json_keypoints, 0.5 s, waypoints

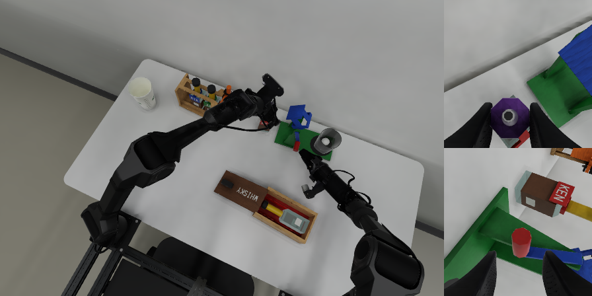R 460 -163 81, 56 75 -36, -4 46 88, 35. L 542 4 152, 57 -31 -76, -47 -88 0, 26. Camera 109 -19 869, 31 14 -94, 42 -91 0
{"right": {"points": [392.9, -252.5, 124.8, 461.1, -175.9, 56.7, 458.8, -150.3, 105.5]}, "left": {"points": [473.2, 40.6, 243.2, 530.9, -16.5, 151.9, 552.4, 23.7, 151.8]}}

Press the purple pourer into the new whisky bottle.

{"right": {"points": [392.8, -252.4, 124.8, 461.0, -176.0, 56.4, 458.7, -150.1, 105.6]}, "left": {"points": [472.8, 40.6, 232.9, 536.8, -4.7, 141.4, 546.2, 12.9, 141.5]}}
